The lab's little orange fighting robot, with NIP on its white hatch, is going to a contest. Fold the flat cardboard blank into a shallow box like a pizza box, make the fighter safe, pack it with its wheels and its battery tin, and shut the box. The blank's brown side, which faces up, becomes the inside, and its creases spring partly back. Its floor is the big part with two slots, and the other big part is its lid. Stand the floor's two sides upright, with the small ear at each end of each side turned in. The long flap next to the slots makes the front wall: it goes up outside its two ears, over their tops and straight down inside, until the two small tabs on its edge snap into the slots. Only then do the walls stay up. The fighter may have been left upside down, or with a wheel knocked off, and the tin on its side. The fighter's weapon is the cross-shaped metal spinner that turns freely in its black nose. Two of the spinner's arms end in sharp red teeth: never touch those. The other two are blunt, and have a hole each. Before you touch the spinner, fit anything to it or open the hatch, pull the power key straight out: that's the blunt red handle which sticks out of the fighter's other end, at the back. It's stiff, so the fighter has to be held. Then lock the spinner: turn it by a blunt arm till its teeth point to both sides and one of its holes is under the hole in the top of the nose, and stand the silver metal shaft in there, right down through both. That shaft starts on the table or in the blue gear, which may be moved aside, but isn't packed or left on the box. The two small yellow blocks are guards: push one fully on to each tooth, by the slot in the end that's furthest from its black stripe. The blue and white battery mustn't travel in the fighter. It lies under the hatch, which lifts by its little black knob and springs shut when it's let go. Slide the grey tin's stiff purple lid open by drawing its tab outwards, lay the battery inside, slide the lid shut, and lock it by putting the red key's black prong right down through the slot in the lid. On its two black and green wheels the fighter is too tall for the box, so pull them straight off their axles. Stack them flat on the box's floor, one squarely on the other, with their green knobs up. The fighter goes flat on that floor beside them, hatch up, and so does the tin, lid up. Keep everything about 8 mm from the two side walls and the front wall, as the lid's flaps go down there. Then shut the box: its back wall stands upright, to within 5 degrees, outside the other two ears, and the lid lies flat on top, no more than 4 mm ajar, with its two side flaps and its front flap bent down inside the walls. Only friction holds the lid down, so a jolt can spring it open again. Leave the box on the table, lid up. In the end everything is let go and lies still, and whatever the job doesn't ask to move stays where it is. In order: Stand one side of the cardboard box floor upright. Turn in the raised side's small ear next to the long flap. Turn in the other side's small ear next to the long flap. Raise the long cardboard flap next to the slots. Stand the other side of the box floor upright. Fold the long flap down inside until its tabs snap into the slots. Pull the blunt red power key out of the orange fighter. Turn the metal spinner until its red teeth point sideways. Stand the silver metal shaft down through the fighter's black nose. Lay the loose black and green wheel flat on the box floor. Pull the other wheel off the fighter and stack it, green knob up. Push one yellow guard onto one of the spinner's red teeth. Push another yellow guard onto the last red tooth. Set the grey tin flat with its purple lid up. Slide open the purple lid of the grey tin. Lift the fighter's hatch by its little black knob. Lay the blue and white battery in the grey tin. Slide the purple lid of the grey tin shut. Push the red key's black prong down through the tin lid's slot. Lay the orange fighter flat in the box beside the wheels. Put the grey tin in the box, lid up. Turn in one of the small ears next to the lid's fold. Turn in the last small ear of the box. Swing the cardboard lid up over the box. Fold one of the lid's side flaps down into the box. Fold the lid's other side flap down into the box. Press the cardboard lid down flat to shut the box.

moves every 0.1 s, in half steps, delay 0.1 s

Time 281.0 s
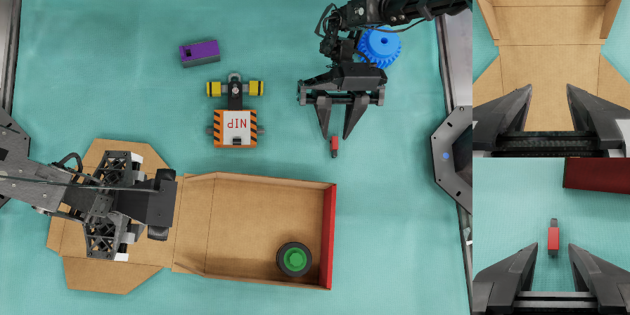C577 R551695301501558419400500499031 L467675264531595498492501400036

R502510494
R504510495
R502510497
R501508496
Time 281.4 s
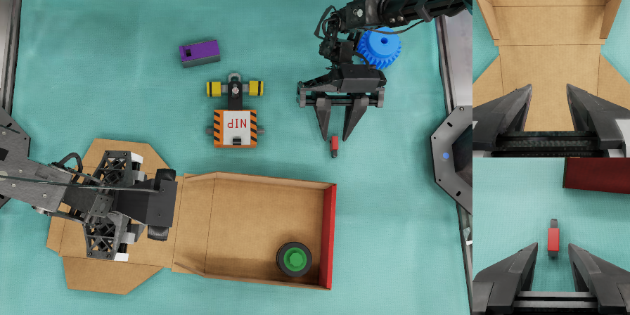C577 R551696301501558418400501499031 L467675264531595498492501400036

R501504498
hold
R500502500500500500469
R500502500500500500469
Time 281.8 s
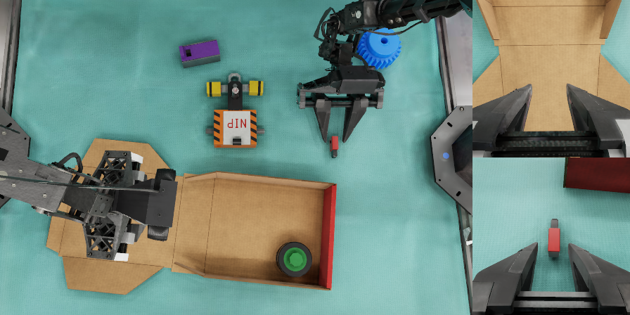C577 R551697300501557418400501499023 L467675264531595498492501400036

R500500500500500500484
R500500500500500500490
R500500500500500500490
R500500500500500500490
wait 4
R493460502504498501490
R487422508509498502490
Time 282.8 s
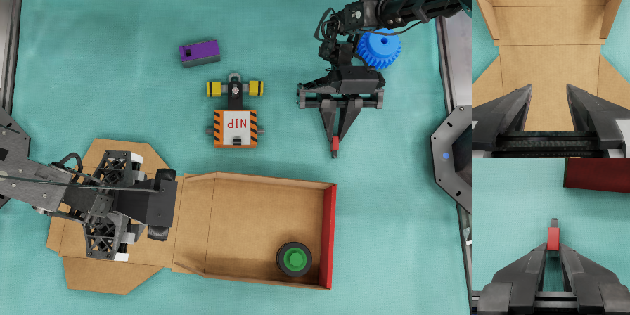C577 R551697300502557418400502499011 L467675264531595498492501400036

R462406524526496505490
R438410541538494508490
R424422546546492512490
R422432549549492511490
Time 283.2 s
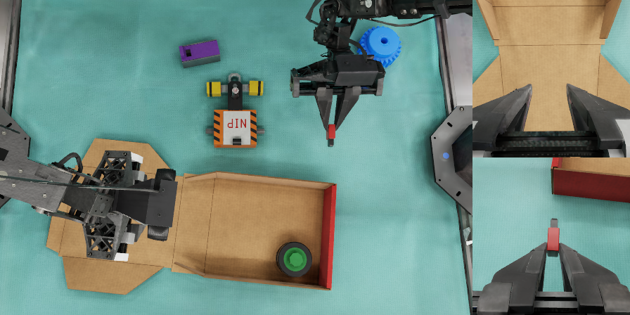C577 R545684304504568427400502497011 L467675264531595498492501400036

R420444551549492511490
R420452551548492513490
R443464537534494511490
R442468539534496511490
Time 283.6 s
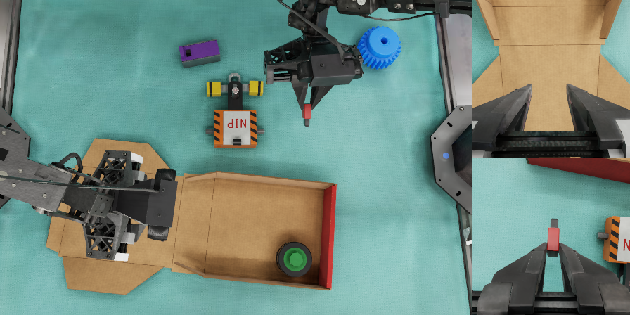C577 R533677311505585447400500491011 L467675264531595498492501400036

R431472546541496512490
R444476536532498511490
R441480536533496509490
R432482545538496508490
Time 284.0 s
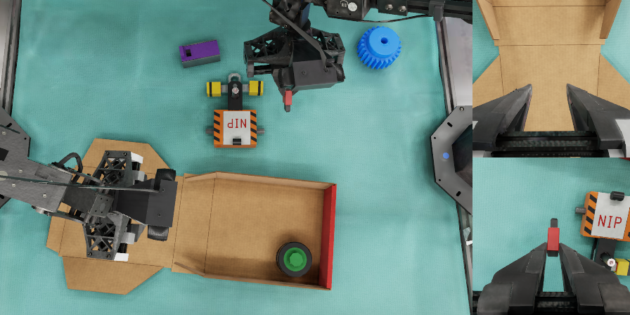C577 R525675317502594465401498487011 L467675264531595498492501400036

R445482534528496509490
R442482534531496508490
R432480545538496508490
R445480534530496510490
